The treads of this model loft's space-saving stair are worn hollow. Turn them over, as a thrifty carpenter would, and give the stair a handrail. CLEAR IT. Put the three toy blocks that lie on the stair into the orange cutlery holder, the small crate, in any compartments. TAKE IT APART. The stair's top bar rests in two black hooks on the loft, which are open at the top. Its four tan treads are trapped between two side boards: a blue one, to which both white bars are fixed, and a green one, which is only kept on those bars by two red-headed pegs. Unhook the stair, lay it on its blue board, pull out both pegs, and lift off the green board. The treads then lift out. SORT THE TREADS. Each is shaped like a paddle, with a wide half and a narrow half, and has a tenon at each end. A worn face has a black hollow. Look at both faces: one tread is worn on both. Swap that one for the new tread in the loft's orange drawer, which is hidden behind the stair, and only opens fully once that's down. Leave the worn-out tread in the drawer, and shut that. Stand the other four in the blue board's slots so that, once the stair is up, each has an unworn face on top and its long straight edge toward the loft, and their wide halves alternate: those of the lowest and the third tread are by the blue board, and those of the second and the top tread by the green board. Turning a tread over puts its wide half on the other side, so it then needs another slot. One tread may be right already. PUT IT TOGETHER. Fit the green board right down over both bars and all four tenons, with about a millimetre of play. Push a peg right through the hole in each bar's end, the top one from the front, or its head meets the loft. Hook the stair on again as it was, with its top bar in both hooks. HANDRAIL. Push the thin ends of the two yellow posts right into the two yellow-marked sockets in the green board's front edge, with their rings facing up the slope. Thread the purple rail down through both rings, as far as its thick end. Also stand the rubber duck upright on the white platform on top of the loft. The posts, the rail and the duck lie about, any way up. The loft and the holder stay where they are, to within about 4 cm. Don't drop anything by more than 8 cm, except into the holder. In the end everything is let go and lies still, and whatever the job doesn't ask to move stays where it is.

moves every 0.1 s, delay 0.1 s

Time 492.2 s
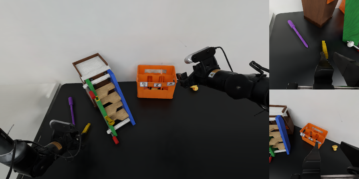C549 R545594353468552579591494541066 L434649316520570568596499472031

R526522477479516513500 L503492505505500498500
R525523477480515512500 L503492505505500498500
R524525478480515512500 L504492505505500498500
R522530484479515512500 L504492505505500498500
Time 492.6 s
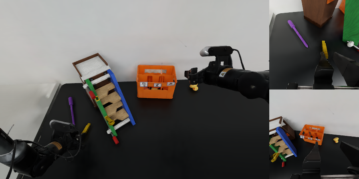C549 R552592350471556578596517523066 L434649316520570568596499472031

R519535489478515513500 L503492505505500498500
R517539494477516514500 L503492505505500498500
R515540499478515514500 L503492504505500498500
R513541501478515514500 L503492504505500498500
